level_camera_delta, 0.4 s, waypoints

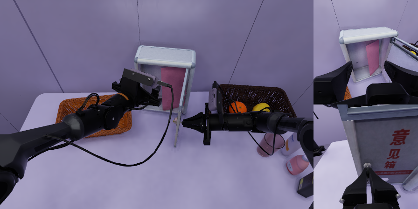R 108 560 374, -92 34 18, 21 5 98, 4. L -31 464 461, 40 35 85, 90 2 -43, 80. Camera 709, 1 78 63, 100 -1 0

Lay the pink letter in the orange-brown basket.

R500500500500500500496 L511586492511502494499
